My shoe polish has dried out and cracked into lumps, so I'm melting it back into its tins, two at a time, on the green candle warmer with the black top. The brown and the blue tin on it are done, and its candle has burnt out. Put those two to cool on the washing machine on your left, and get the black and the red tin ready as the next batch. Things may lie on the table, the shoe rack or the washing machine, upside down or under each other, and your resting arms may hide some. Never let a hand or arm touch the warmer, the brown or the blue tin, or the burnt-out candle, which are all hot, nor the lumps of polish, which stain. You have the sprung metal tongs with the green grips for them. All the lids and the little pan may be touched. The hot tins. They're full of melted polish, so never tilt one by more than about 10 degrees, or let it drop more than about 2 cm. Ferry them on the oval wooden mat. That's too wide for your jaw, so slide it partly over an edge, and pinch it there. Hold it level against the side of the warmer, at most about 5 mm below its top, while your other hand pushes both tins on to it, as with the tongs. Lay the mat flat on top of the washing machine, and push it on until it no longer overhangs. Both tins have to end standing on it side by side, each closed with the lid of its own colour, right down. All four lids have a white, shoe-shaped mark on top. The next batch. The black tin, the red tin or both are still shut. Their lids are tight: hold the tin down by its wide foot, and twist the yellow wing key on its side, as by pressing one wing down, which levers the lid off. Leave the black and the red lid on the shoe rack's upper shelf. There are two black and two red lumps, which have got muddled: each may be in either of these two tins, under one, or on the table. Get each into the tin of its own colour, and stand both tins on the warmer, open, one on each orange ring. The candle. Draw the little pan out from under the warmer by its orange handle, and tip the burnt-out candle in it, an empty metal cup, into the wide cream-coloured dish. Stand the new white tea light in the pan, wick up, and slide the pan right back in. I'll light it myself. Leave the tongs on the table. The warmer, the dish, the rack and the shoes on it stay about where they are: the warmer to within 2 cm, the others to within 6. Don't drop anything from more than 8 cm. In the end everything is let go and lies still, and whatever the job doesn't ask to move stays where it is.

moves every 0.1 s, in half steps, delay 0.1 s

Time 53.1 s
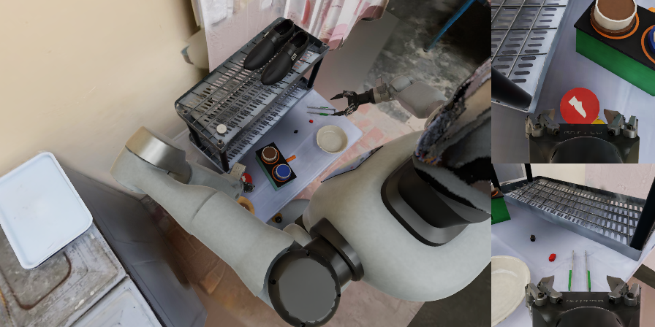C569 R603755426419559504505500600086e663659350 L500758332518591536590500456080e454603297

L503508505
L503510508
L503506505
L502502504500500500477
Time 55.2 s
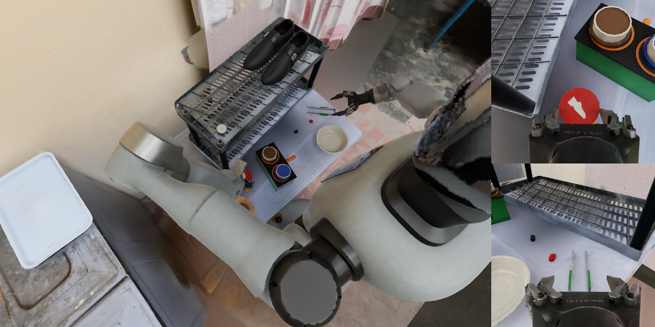C569 R603755426419559504505500600086e663659350 L501751333518591536590500456067e453598297

L500486497
L500494497
L498498496
L498498496
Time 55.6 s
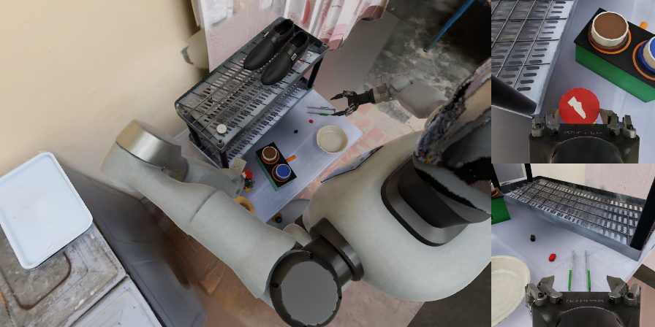C569 R603755426419559504505500600086e663659350 L501749333518591536590500456067e453595296

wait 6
L500488503
L503476505503500500490
L505482504
L507482501
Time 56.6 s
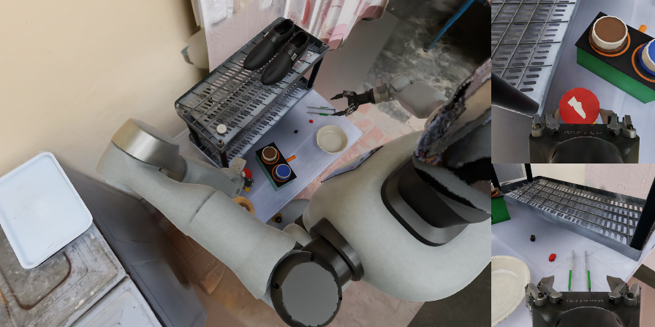C569 R603755426419559504505500600086e663659350 L501746333518591537590500456067e453592295

L506476502
L505470507502498501490
L508470507
L510470504
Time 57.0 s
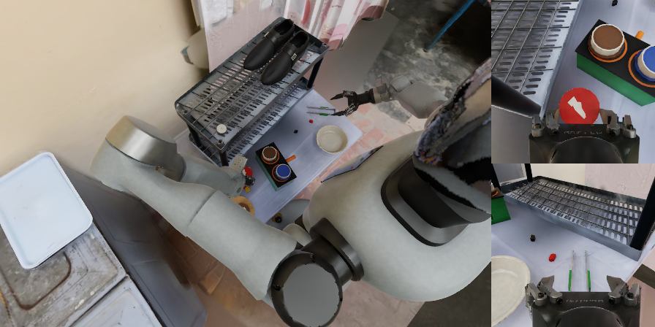C569 R603755426419559504505500600086e663659350 L502741334517591538590501456067e453588294

L507470504
L506480502
L506480505502498501490e493492486
L506476505e492488485
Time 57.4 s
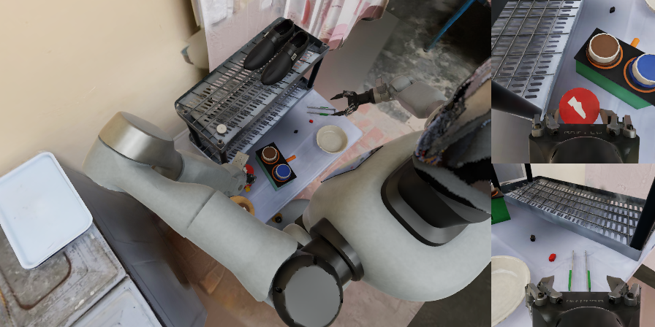C569 R603755426419559504505500600086e663659350 L502736335516591538590502457067e453584293

L510470506
L508470507
L507470504503500500490
L509470505
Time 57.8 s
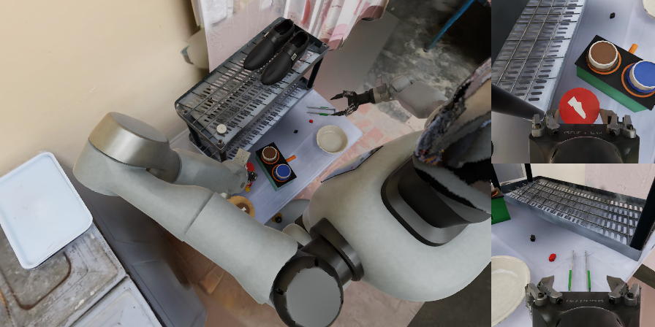C569 R603755426419559504505500600086e663659350 L503730336515591539590503458067e452580290

L509470505
L506472505
L507474504502500501490
L509472505
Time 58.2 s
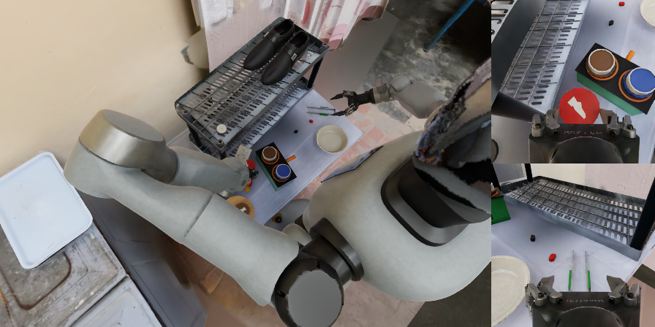C569 R603755426419559504505500600086e663659350 L503725337515590540591504458067e452576289

L509470505
L508470507503498500490
L509470505
L510470504
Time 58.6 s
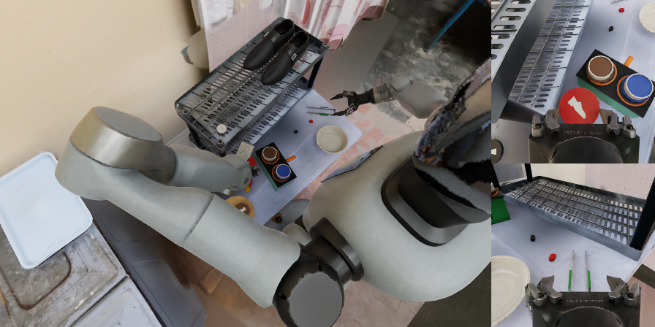C569 R603755426419559504505500600086e663659350 L505719337514590541591505459067e453571287

L508470507
L507474504
L507474504503500500490
L507472504
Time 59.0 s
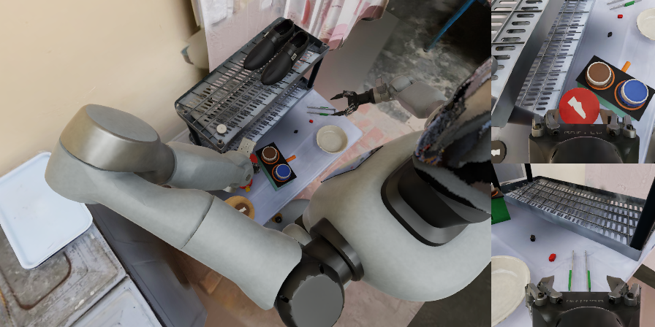C569 R603755426419559504505500600086e663659350 L505714338514590542591505459067e453567285

L509470505
L508468507502500501490
L509470505
L509470505
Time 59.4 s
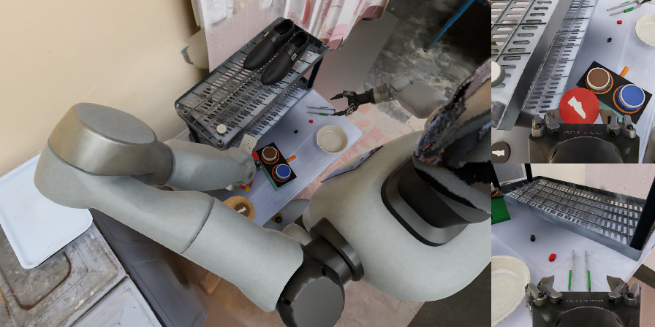C569 R603755426419559504505500600086e663659350 L506708339513590543591506459067e454563282

L506470505
L506474505503498500490
L507474504
L509472505
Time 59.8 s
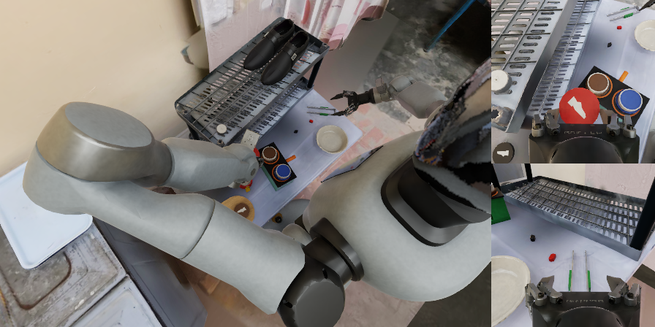C569 R603755426419559504505500600086e663659350 L507703340512589544592507460067e455559280

L506470508
L506470508502500501490
L508470507
L508470507
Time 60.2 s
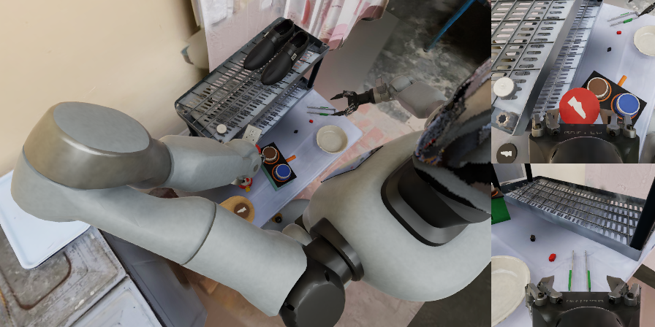C569 R603755426419559504505500600086e663659350 L507697341511589544592508461067e456555277

L508470507503500500490
L505474507
L502476510
L501476517502500501490
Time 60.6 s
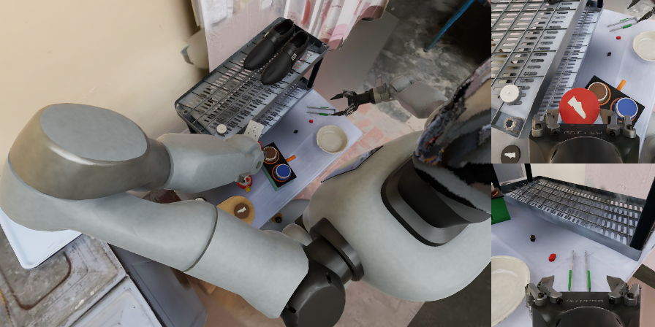C569 R603755426419559504505500600086e663659350 L508691342511589545592508461067e457551274

L499476523
L496476523
L495476524503498503490
L495476524
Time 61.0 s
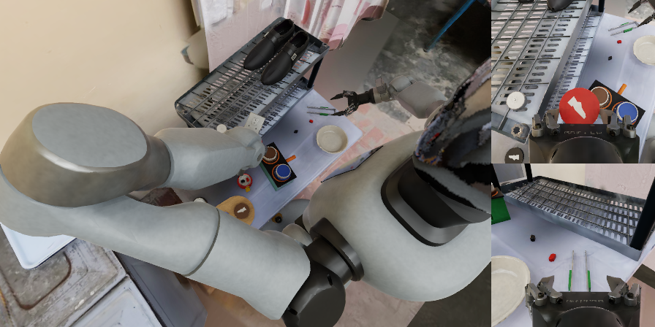C569 R603755426419559504505500600086e663659350 L507687346510588546592510462067e459548273

L497476521
L496480520
L493488526503500500490
L492494527503498500490
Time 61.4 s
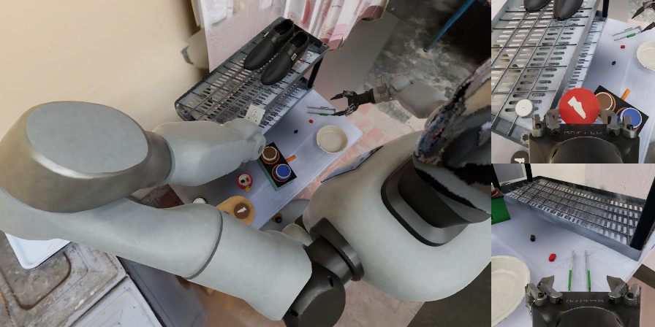C569 R603755426419559504505500600086e663659350 L507683350509588547592510462067e460547272

L489494530
L489494530502500501490
L488494532
L489496530502500501490
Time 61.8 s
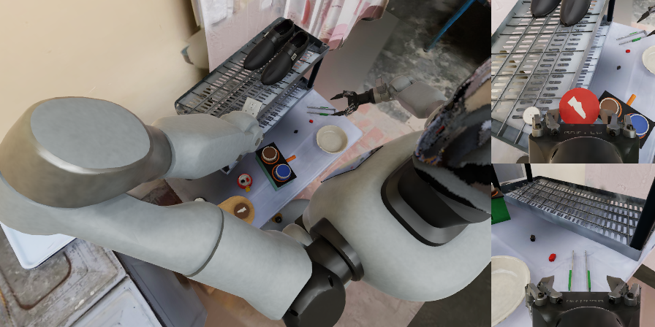C569 R603755426419559504505500600086e663659350 L504682355508587548592511463067e460547273

L488496532
L490496526502498501490
L490498526
L490502526
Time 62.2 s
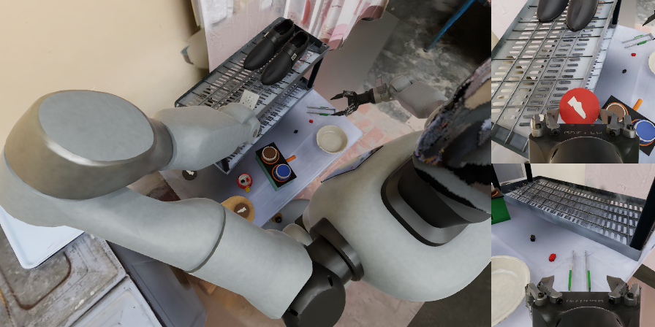C569 R603755426419559504505500600086e663659350 L502682360507587549592513464067e461547275

L488502532503500500490
L487500533
L489502530
L488502532502500501490
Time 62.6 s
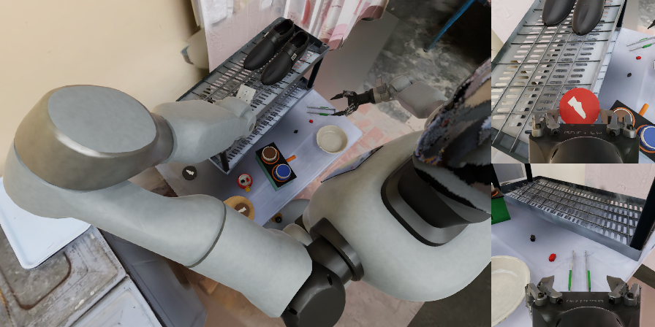C569 R603755426419559504505500600086e663659350 L499682366507587550593513464067e461548277

L486502531
L489500528502498501490
L489500528
L491500529
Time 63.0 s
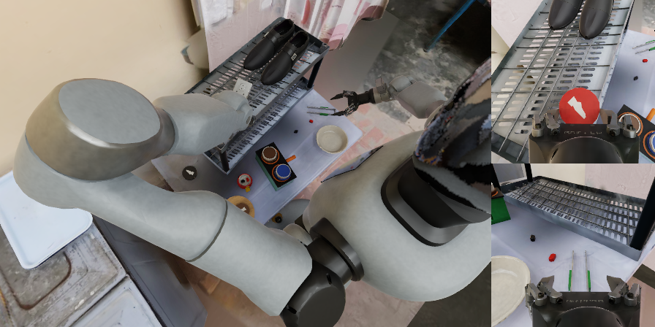C569 R603755426419559504505500600086e663659350 L497682371506586550593514465067e462550280

L488500532502500501490
L488500532
L489502530502500501490e492518509
L486502531e489520506
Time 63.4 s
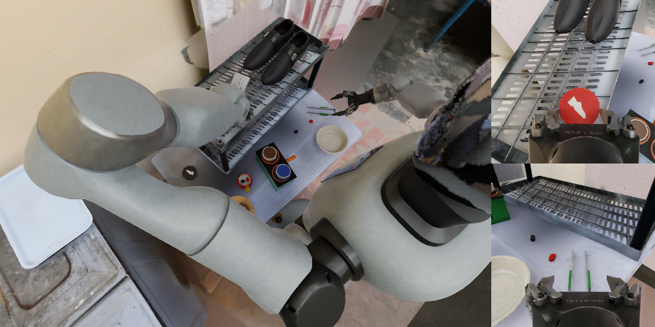C569 R603755426419559504505500600086e663659350 L495683376505586551592515465067e462551282

L486502531503498500490
L489500528
L492500525
L493500526
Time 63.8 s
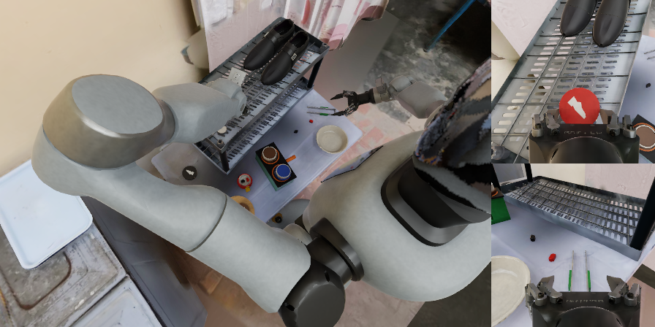C569 R603755426419559504505500600086e663659350 L492683381504586552593516466067e461554284

L492500525502500501490
L492500522e490516505
L494500519e487518502
L491500519
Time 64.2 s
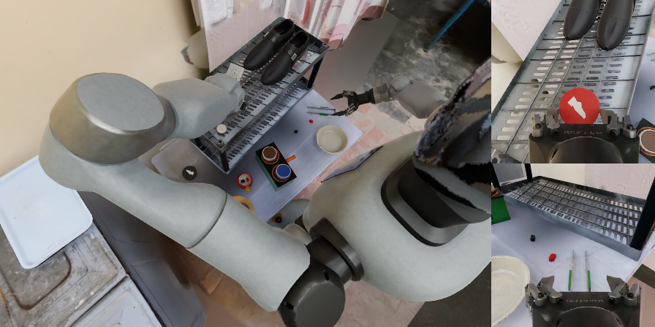C569 R603755426419559504505500600086e663659350 L490684384504586552593516466067e460556286

L494498519503498500490
L495500514
L499500513
L498500514
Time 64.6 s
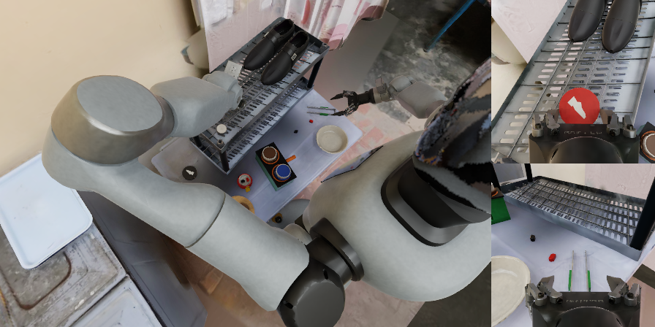C569 R603755426419559504505500600086e663659350 L489683387503585553593517467067e460557286

L498500514
L498500511
L499500510e492512501
L499500510e492512501
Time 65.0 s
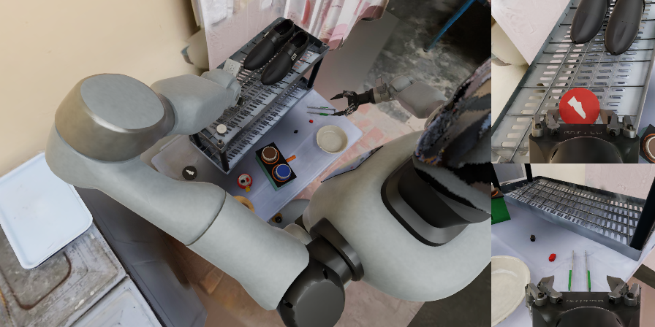C569 R603755426419559504505500600086e663659350 L488683388503585553593517467067e460558287

L496500510
L495500512
L498500511502500501490
L498500511
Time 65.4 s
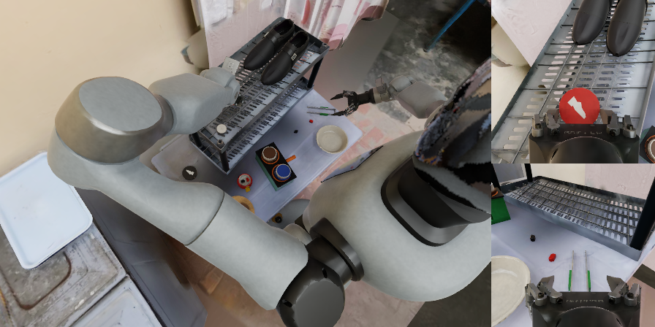C569 R603755426419559504505500600086e663659350 L488684390503585553593517468067e459559287

L499500513
L498500511
L502500507
L502500504
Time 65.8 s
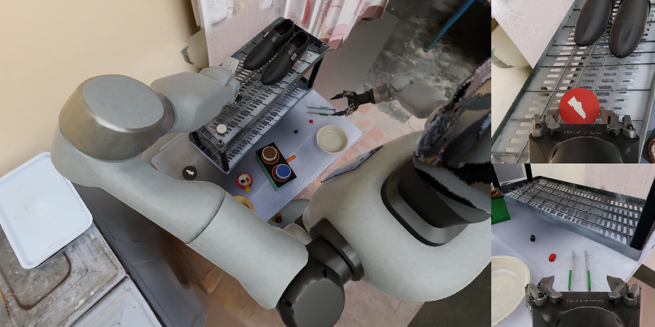C569 R603755426419559504505500600086e663659350 L487684392502585553593518468067e459560288

L503500503
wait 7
L500512500
L500522500
L498520499
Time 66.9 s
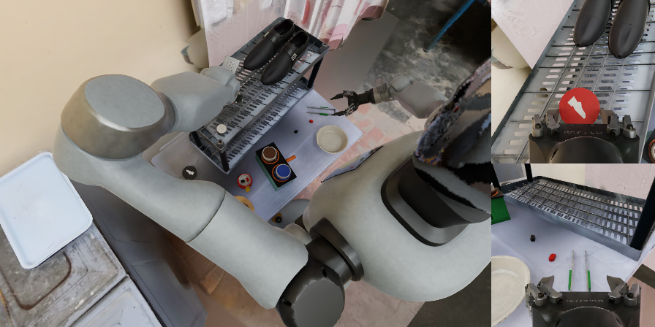C569 R603755426419559504505500600086e663659350 L487685392503585553593517467067e459560289

L496516499
L497516500
L497520497
L496518499e487522499
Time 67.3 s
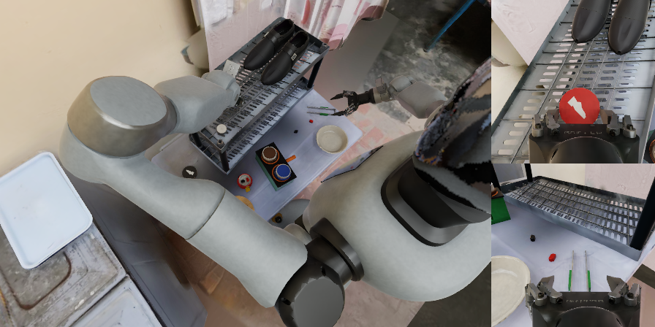C569 R603755426419559504505500600086e663659350 L488689392503585553593517467067e458563290

L496516499e486522498
L497514500
L497510500
L496508502
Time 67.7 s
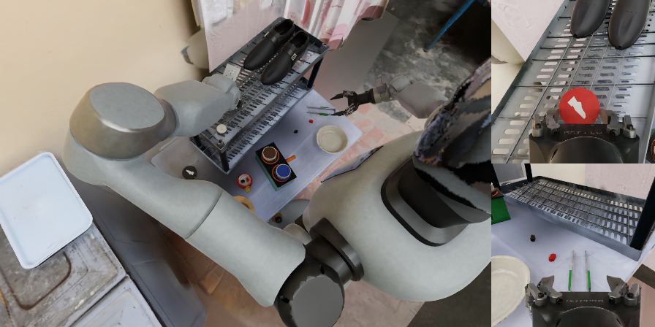C569 R603755426419559504505500600086e663659350 L488692391503585553593517467067e457566290

L497510500
L497510500
L497510500
L494510500e490516496
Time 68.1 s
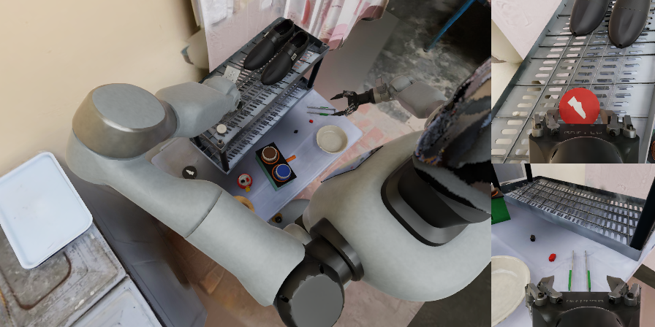C569 R603755426419559504505500600086e663659350 L488694392503585553593517467067e457568291

L496510499e490518496
L498510499
L499506502
L497508500
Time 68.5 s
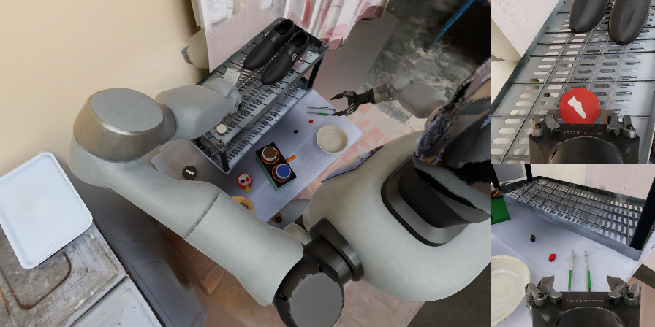C569 R603755426419559504505500600086e663659350 L487696391503585553593517467067e456570291

L496508502
L497510500
L497508500
L497504500
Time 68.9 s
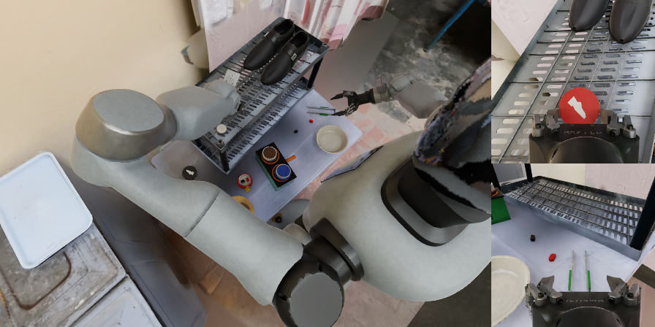C569 R603755426419559504505500600086e663659350 L487697391503585553593517467067e456571291

hold
hold
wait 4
L498502499500500500514
L498502499500500500514
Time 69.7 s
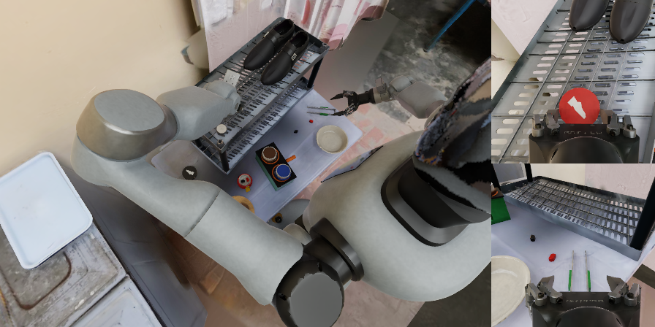C569 R603755426419559504505500600086e663659350 L487697392503585553593518467068e456571292

L500500500500500500511
hold
hold
hold
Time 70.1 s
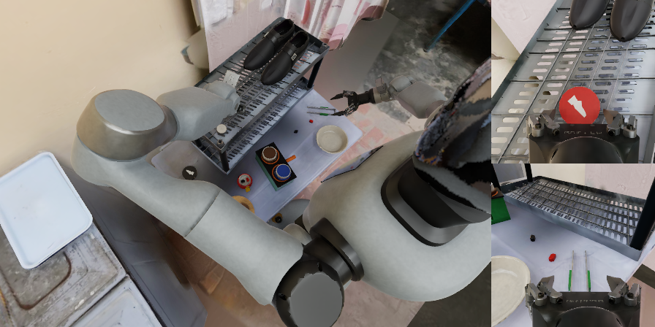C569 R603755426419559504505500600086e663659350 L487698391503585553593518467079e456571291

hold
L502486501
L502474501
L503476500
L504478498
L504474495
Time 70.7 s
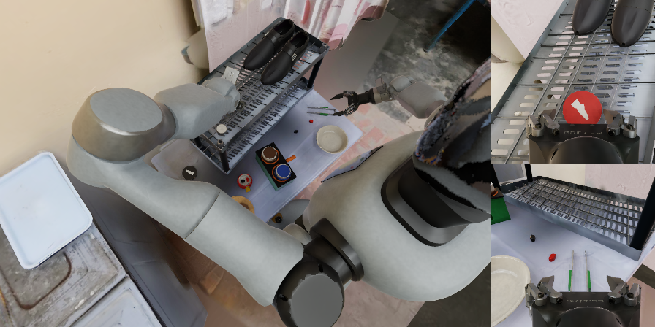C569 R603755426419559504505500600086e663659350 L487694392502585553593518467079e456569290

L504468498
L504470498
L505470497
L504472498
